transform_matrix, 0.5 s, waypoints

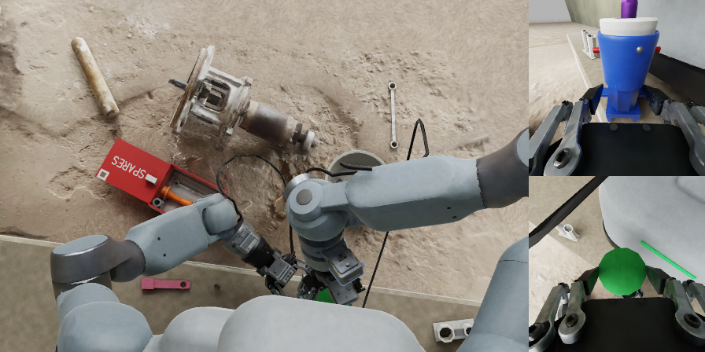R 127 -83 360, -44 -22 -87, -58 81 9, 80. L 129 -65 166, -47 -82 -33, -87 50 -1, 67. Camera 100 44 1551, 21 3 -98, 14 -99 0
right matrix: -0.684 -0.584 -0.436 0.127 -0.551 0.806 -0.216 -0.083 0.478 0.092 -0.873 0.360; gripper: 0.080
left matrix: -0.171 -0.866 -0.471 0.129 -0.280 0.501 -0.819 -0.065 0.945 -0.008 -0.328 0.166; gripper: 0.067

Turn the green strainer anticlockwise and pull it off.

right matrix: -0.852 -0.245 -0.463 0.121 -0.231 0.969 -0.088 -0.202 0.470 0.032 -0.882 0.299; gripper: 0.039
left matrix: -0.174 -0.864 -0.473 0.142 -0.280 0.504 -0.817 -0.044 0.944 -0.010 -0.330 0.175; gripper: 0.068
